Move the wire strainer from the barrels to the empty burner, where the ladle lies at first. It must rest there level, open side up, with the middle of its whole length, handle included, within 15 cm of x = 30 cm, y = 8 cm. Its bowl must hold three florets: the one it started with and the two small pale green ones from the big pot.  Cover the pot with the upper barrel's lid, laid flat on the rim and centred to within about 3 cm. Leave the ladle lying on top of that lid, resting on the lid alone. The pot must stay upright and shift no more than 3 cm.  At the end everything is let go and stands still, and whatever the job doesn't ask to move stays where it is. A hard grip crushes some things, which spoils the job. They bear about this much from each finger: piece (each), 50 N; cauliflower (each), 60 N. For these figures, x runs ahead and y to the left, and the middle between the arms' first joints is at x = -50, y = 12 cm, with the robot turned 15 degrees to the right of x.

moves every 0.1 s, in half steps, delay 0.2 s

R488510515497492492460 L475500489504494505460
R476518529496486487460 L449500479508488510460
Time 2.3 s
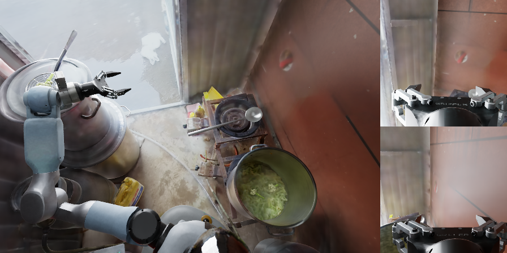C564 R646653233511525596599496489104e572664108 L437657381581527552555497417104e380675258

R458532552493474479465 L412498464511480515460
R448542564490466472484e576538513 L396500455513476519460e493510416
R440548573488464470495e590546518 L387498451513472521468e496510413
R436540574491464467500 L391494450513474519480
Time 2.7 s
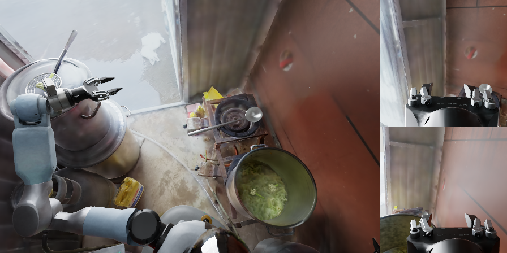C564 R640659242500530595598481506062e580666109 L420657374570532564565509425050e379674246

R436542574491462467500 L390498448511474521493
R437546572489462468500e597526544 L387498447510474522500
R439548571487462468500e604534554 L389498446508474523500
R436542572489462468500 L389496446505474521500
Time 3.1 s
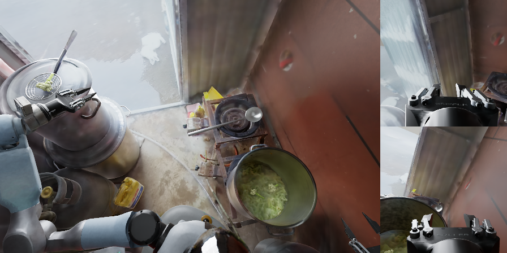C564 R629669257484540590585459533061e598671116 L397657364551535579576526440031e380674229

R439542571489464468500 L391496444503472522500e522474427
R439546569489464468500e597520583 L390496442501472523500e525470429
R443548561485464467500e600528597 L389498440497472524500
R445544556483464468500 L390496442495470523500
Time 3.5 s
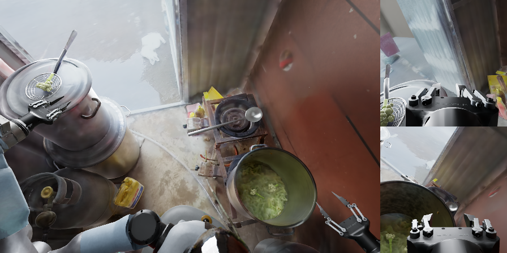C564 R617679272473553581562445556061e618675131 L374656352528540587581540456031e383671215

R455540547482468466500 L389494440494470521500
R461542541480472467500 L391494439492470522500
R464542531476474466500 L396496442492472520500
R468542525474476467500 L406494445491474518500
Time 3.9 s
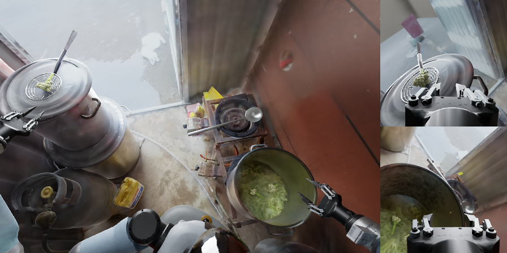C564 R608690281472571565531443576061e635677153 L351656340502546589581551471031e388665205

R474538517474480467500e532470603 L432496461492480513500
R480542509473482465500e515426575 L458498476494488508500
R489538499473486465500 L482500489497496505500
R493532492475490468500 L492500494
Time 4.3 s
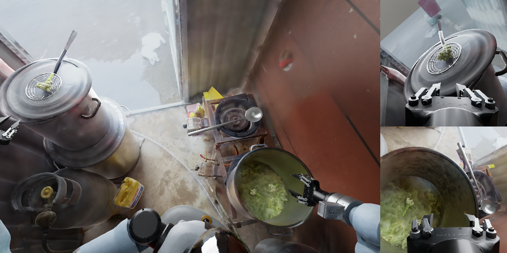C564 R602699285484588545506455589061e643672174 L337655333486550585579558479031e391661201

R497520492482494479500 L497500497
R500512494489498485500 L497500497
R501506497494500494500
hold
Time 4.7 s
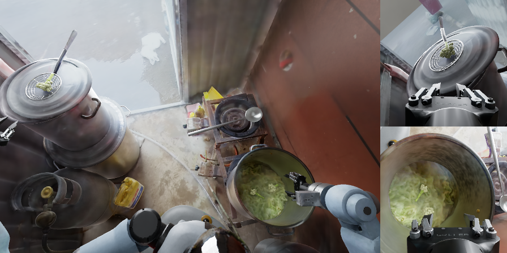C564 R602704284497595532495468595061e643658181 L336655332485550585579558480031e391660201

hold
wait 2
R494520500496506501500 L497506511501506508492
R489540499490512501500 L497510522501512515492
R480572498482522502500 L496520539500520525495
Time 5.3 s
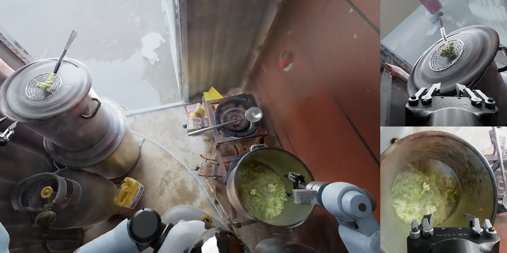C564 R601705284498595530497470595061e642655184 L335655332484550585576561479029e391660202

R475592500478530503500e491460549 L493524549499526534500
R472608499476532504500e489458561 L495530554499528536500e472534543
R478610497475534502500 L493528555499528536500e472538547
R478616497478528503500 L498526556499530536500
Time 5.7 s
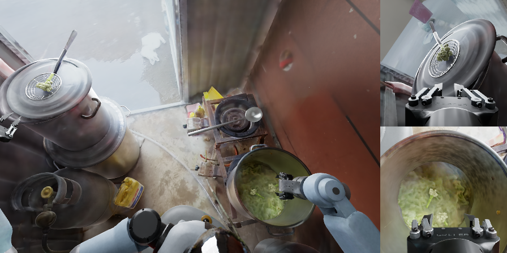C564 R597723284500599517517483597061e639647193 L333660341487547587555577466024e388663207

R503612497480526496500e435398583 L495526554499530536500
R503616495484520497500e456452584 L493528555499528536500
R503616497489514497500 L491528556500528538500e479528558
R500610494492508501500 L491524549499526534500e479532558
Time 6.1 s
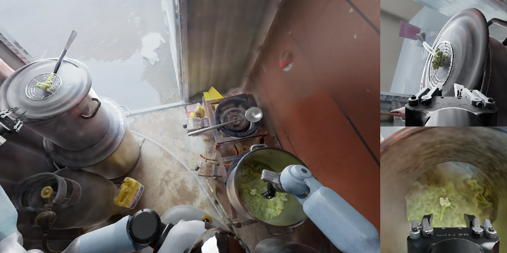C564 R592746285500600504535496594061e631633208 L333665352494545589522588457024e383668216

R498600494e496524558 L494516546501524527500
R499570496e487504544 L496508531502516518500
R503544495 L496506520502508512500
R503518501 L497504509500504506500e495518516
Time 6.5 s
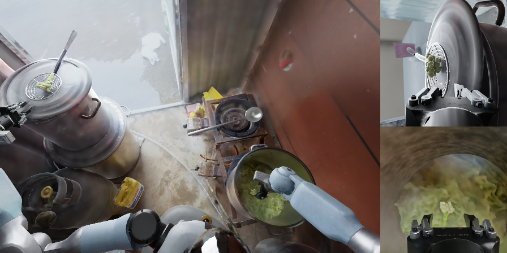C564 R592766283500600500538500593061e630635220 L332670361499545589496589455024e380671225

R500506500e494494506 L502502506e496518514
Re493492504 L504494505
L503496501
L503498501
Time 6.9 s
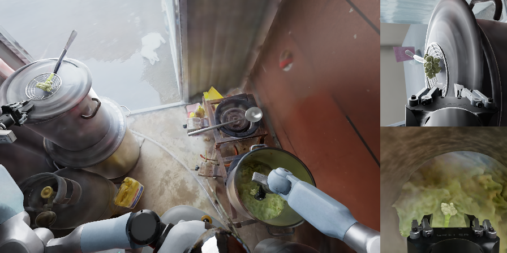C564 R592768283500600500538500593061e628635223 L331671362499545589492589455024e380673228

L503498501
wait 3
R500518500500504500500 L503506514
R502534499500508500500 L502512525
R500546494498508501500e489506531 L500516532
R501546496500508500500e482498535 L495518529
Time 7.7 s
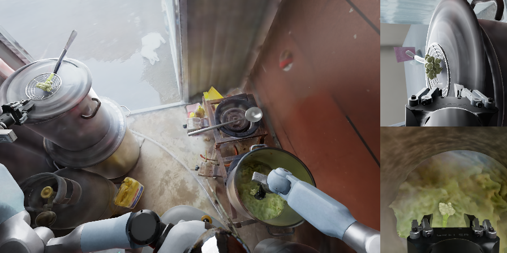C564 R592771284500600500540500591061e628636225 L332671364500545589492589455024e379674229

R505536496499506498500 L496514525e496516525
R503528495498506501500 L497512518e496518520
R499516498498504501460e477484525 L499504509501500497476
R499506498500502500460e465468527 L496502501502498499476
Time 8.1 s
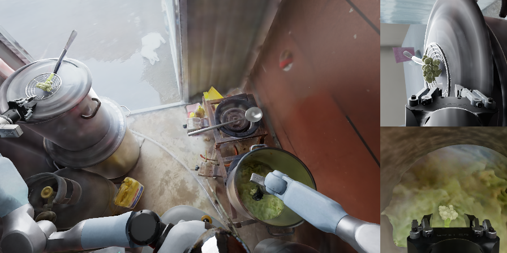C564 R593778284500600500545500589061e626636230 L332674370500545589492589455024e379675233

R506498500501498497460 L496502499500498500486
R503500497500500500468 L499498498500500500494
R497500497498500501473 L497500499500500500494
R497500497498500501474 L497500499500500500494
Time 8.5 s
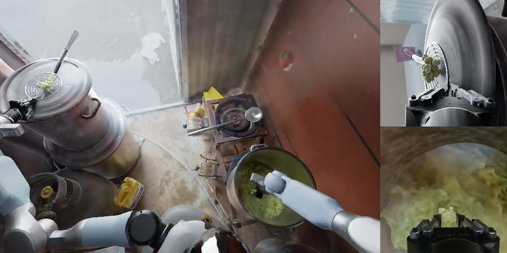C564 R593779284500600501546499589028e623634233 L331674370499545589492589455007e379676234

R499500498500500500474
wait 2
R500476500 L502470499
R500450500 L504438501
R499432504502498499490e461434479 L553428508504510499494
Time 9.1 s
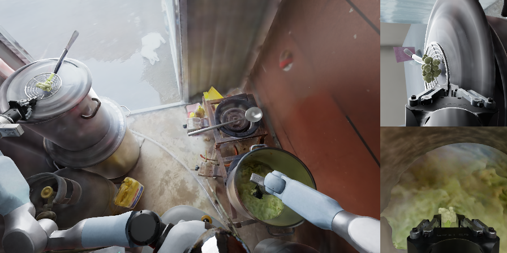C564 R592778283500600500546500589028e621631232 L331674369499546589492588454007e379675235

R498428507e449428481 L596440510504518499494
R503428508501494497490 L628470510503524501494
R501430510503494497490 L635488507503526501494e499526492
R497430511504494499490e454444471 L639500506500526500494e499530498
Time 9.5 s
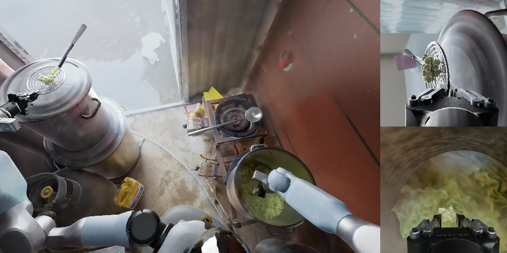C564 R592762285500600501544499590028e613619226 L350663371511545589487589456007e379674236

R496428514504492499490e448444471 L643496511502526499494
R503428514505492496490 L645500511502526499494
R501428516506492498490 L642502509502526499494
R497428518506492498490 L641504506502526499494
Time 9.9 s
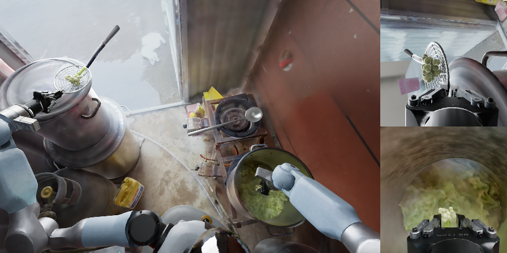C564 R591750286500600503539497592028e607611221 L375663372524545586480589459007e379677235

R498428520506492498490e470468466 L642506503502524499494
R498428520506492498490e470470466 L643510499500524500494e499524517
R502426518505494496490 L644510494500524500494e499528523
R500426519506494498490 L643512492502524499494
